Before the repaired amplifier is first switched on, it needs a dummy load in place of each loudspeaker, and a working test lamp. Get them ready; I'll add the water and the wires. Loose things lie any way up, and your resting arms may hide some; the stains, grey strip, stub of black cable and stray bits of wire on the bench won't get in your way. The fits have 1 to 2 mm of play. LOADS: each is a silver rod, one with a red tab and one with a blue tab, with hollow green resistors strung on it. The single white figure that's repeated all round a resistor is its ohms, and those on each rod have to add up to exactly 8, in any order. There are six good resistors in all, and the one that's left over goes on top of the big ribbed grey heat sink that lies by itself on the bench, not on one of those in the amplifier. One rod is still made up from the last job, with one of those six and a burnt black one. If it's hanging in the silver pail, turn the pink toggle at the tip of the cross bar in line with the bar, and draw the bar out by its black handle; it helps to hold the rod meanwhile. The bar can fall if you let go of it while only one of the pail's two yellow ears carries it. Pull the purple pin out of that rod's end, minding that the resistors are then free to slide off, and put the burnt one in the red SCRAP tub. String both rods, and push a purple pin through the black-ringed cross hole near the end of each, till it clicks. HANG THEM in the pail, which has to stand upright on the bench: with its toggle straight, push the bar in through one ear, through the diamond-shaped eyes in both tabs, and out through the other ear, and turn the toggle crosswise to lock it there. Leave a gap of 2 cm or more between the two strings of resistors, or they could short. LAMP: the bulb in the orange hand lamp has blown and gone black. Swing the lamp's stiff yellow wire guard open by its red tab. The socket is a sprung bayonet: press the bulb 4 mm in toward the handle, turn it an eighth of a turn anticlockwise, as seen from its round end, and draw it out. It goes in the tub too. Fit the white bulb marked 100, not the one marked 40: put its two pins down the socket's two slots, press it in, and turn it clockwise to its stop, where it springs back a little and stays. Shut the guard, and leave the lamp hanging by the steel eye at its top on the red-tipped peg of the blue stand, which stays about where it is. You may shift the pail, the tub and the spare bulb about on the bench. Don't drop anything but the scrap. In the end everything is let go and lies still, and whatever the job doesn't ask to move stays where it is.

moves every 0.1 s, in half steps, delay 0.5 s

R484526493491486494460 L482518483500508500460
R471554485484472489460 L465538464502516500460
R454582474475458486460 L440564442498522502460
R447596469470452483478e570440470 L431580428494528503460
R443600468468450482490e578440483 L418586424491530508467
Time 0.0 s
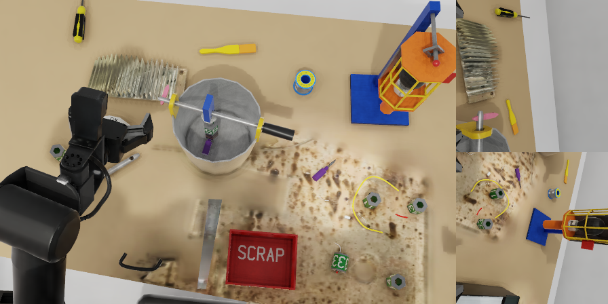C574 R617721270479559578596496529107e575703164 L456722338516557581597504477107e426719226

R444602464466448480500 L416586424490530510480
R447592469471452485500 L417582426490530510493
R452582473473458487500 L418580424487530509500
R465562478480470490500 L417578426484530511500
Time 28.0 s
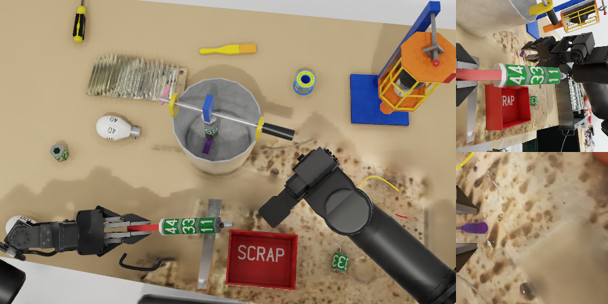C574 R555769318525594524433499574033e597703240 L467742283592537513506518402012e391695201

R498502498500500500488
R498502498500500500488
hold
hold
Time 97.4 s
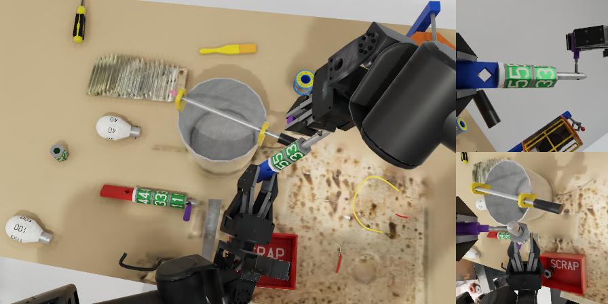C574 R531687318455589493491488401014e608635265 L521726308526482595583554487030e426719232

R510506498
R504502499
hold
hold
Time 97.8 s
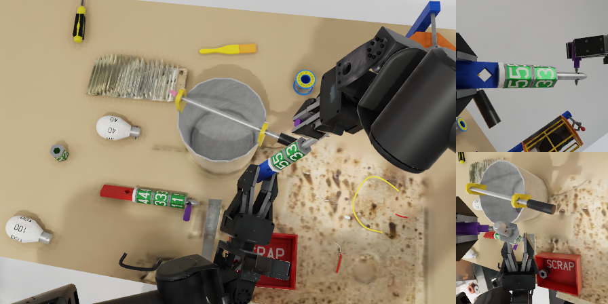C574 R534689317455589493491488401014e610636263 L521726308526482595583554487030e426719232

R502500500500500500514
R502500500500500500514
R502500500500500500511
hold
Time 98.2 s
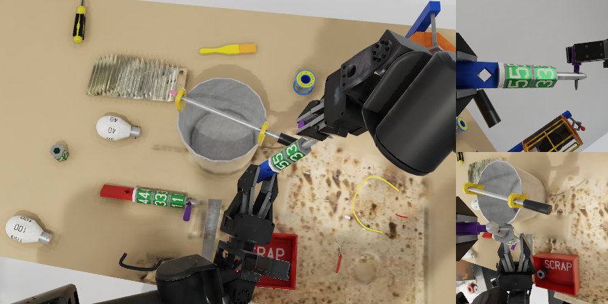C574 R535690317454589493491488401014e611636262 L521726308526482595583554487030e426719232

R498498498
R496498499
R496498499
R496498499
R496498499
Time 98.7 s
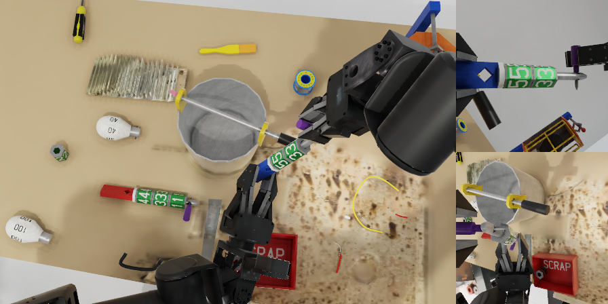C574 R536691317455589493491488401026e611636262 L521726309526482595583554488030e426719232

R496498499
R496498501
hold
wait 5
R516470501
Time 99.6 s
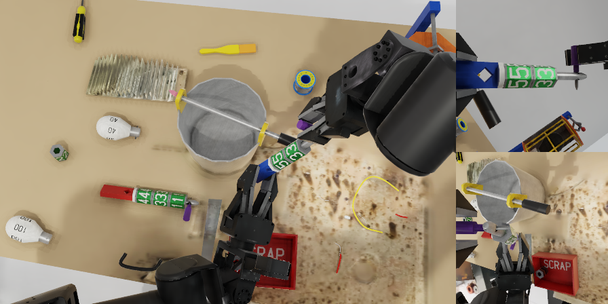C574 R535690317455589493491488401026e612636262 L521726308526482595583554487030e426719232

R531440504
R533440504494508522518 L480482502516504507490
R525458493484512544518 L462466505531510514490
R523486494480516553512 L460458516543514524490
R515502495480518557500 L467454521550516529490
R514512497482524554500 L470456526553516533490
R514516499482528552500 L473458528553516533490
R512520498482530552500 L475458529553516533490
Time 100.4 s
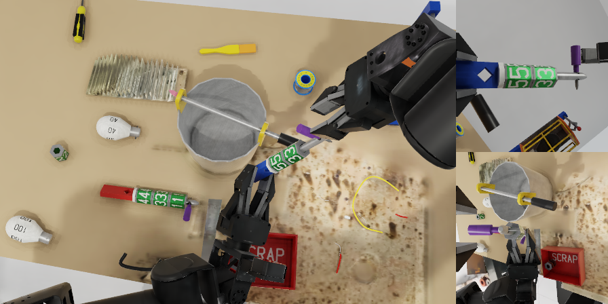C574 R539680316445583490492482402036e615635257 L518724308529476593581558490030e423717234

R512524500479534549500 L475460529551516533490
R512528498476536545500 L475460529551516533490
R509526496476538543500 L477460531553516533490
R507532497471538540500 L478460533553514533490
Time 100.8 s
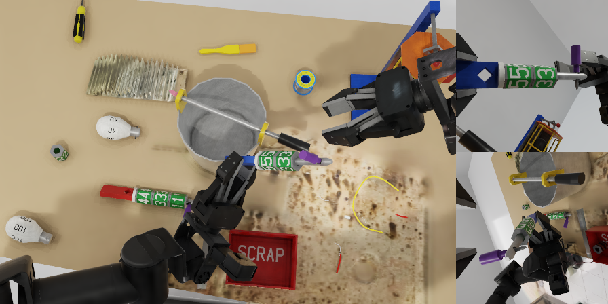C574 R541679315415551491489465407044e623646247 L512715311547453575567574505030e411709243

R505534495469538539500 L478458533551514533490
R505534495466538537500 L478458533551516533490
R505534493464538535500 L478456535553516533490
R503534495461538532500 L477456537553514531490
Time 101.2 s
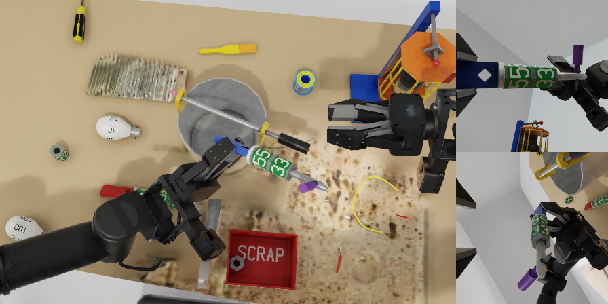C574 R543681316402516510483448417044e628654235 L508707315568443546550582527030e403699253

R501536494459536530500 L479456537553514531490
R501534494457534529500 L480456534553516531490
R499534494454534527500 L480454534551516531490
R499532494454532525500 L481454536551516531490
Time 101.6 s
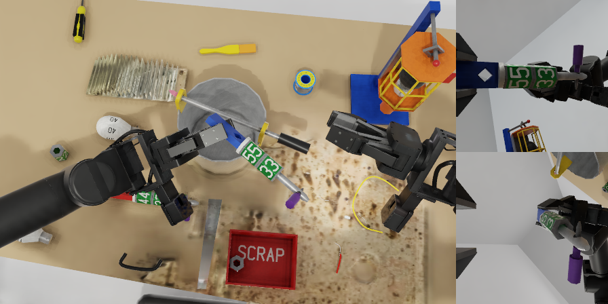C574 R544685317408492538480425436044e631657225 L504700320586451515535578552030e399688262

R497534493452528526500 L482454536553516531490
R497532496450526524500 L484454536553516531490
R495530497447524522500 L484454534551518531490
R495528497447520522500e499506494 L486454533551518531490
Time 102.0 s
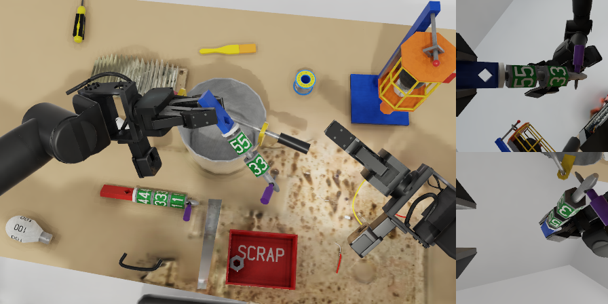C574 R545690317423488562485408463044e632658220 L501694324595469491528563573030e399678269

R496526499447518522500e500508498 L488454535553518531490
R496530501445516521500 L490456531546516528490
R492526500445514521500 L491460528541514525490
R494522503447512520500 L494470522532512518490
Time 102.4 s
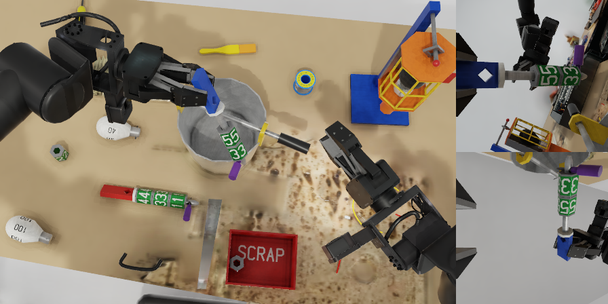C574 R546698318443504582501400506044e632658217 L497687331595505470526536590030e401665277

R493520505447508520500 L497476515523508512490
R498522509447506520500 L500486508511504506490
R498522511447504520500 L501490504
R498526513445500521500 L500496502
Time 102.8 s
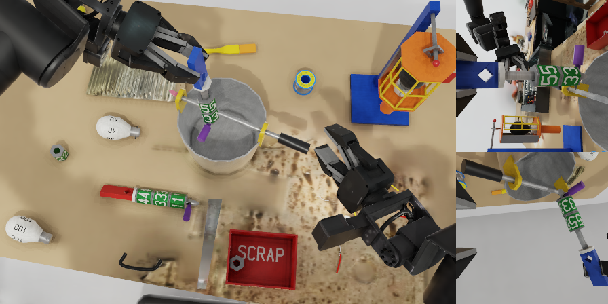C574 R546706318453532582520413546044e632659218 L494680337586537466533510594030e404655282

R499526515445498521500 L498496502
R501526514450498518500e479536541 L500496502
R499526515457496519500e477538541 L500496502
R496524509467496517500 L500496502e500486500
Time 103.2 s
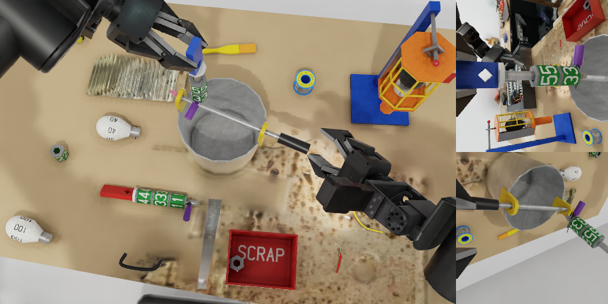C574 R545713318450557565535445576044e631660223 L493677339581549467537501593030e406650283

R502520508475498509500 L500496502e500484500
R499508504487498505500 L498494502
L498494502
L498494502
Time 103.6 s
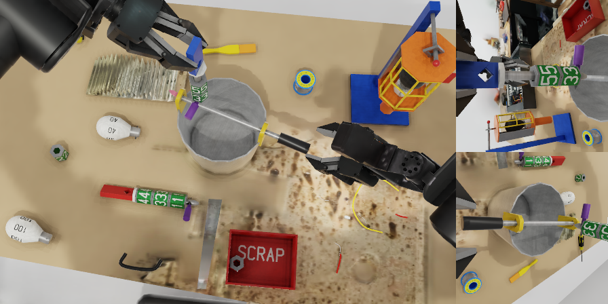C574 R544719319439570538538484591044e628665231 L493677339581549467537501593030e407650283

L498494502
L500494502
L500494502
L500496502
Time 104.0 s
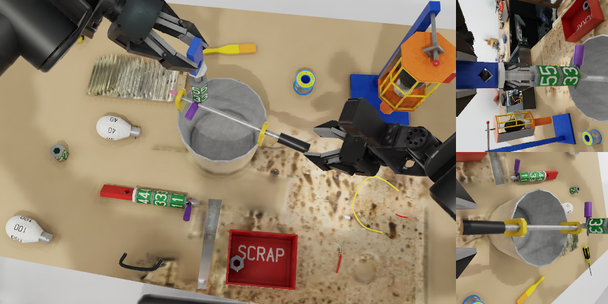C574 R544722320434571526538501593044e625668236 L494677339581549467537501593030e407648283

L500496502
L498496502
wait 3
R487516505500502500493
R471532510498502502493
R471538506496502503495
R477532506
R481526508
R481524508
R491516504500500498463
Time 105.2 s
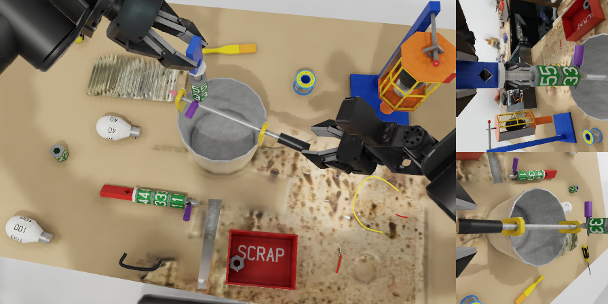C574 R542724321434570526538501593040e624670237 L493676339581549467537500593030e406648283

R496508501500500500463
R502502502500500500476
R500502500500500500481
R500502500500500500481
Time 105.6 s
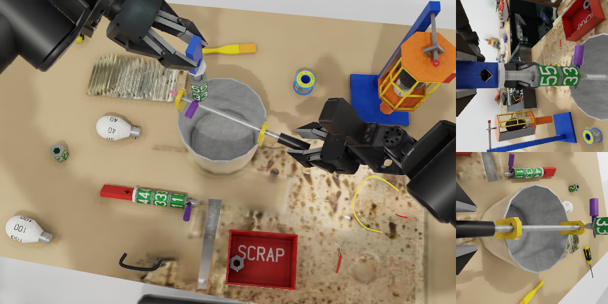C574 R536730323433570526538502592038e621674240 L493676339581549467537500593030e406648283

R500502500500500500481
R515502493
R532502486
R539502482
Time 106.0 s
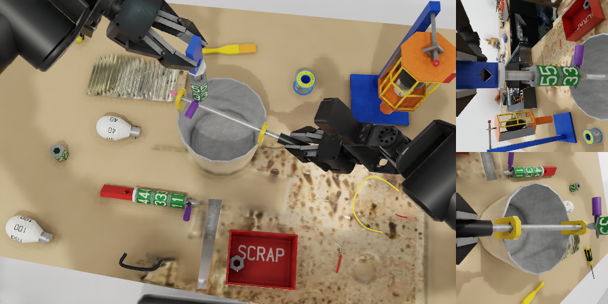C574 R536731323433570526538503592020e620675241 L493676339581549467537500593030e406648283

R540502484
R543502481
R547502481
R549502478
R551500478
R547500481
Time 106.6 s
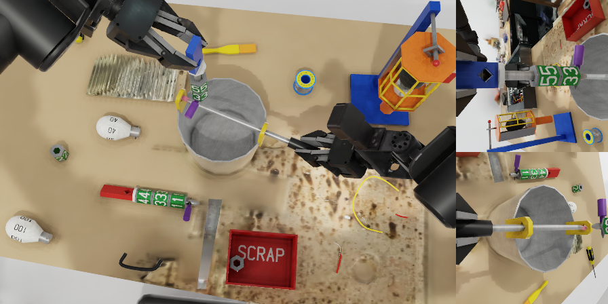C574 R541731321433570526538503592020e623672237 L493676339581549467537500593030e406648283

R543502481
R524502489
R509502496
hold
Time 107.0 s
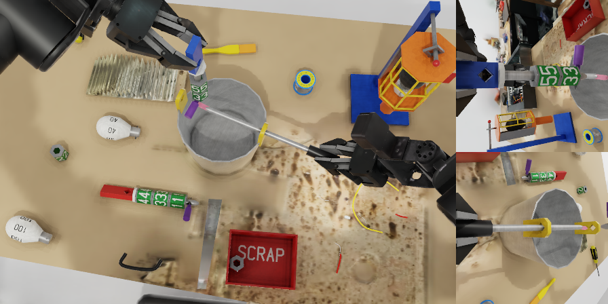C574 R550731317433570526538503592020e627669231 L493676339581549467537500593030e406648283

hold
L498522502
L495544505500504500490
L494570503
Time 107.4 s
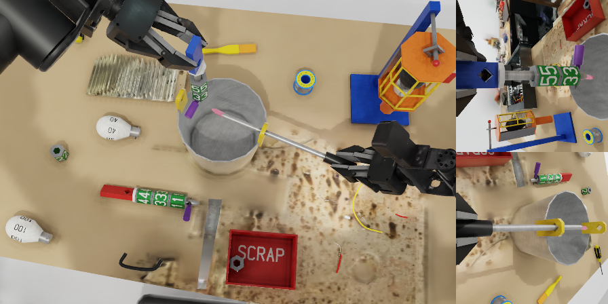C574 R557731314433570526538503592020e629665226 L493676339581549467537500593030e406648283

L498582500
L500590500
L502596498
L501598496
L501598496
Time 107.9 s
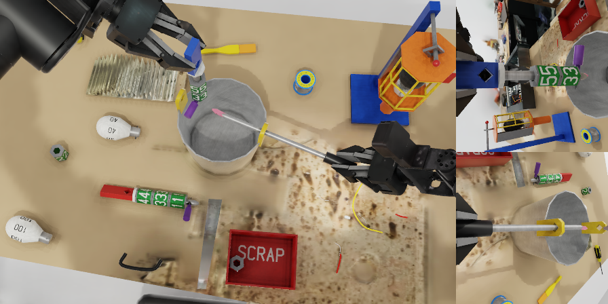C574 R557731314433570526538503592020e629665226 L493681340581548466539499592030e407650284

L503594495
L503592495
L503576495
L503562495e523520506
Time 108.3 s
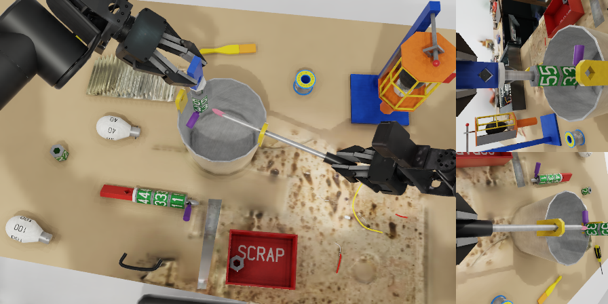C574 R557731314433570526538503592020e629665226 L492696341581548466539499592030e409657284

L506550497e522514506
L503548495
L503528495
L501516496
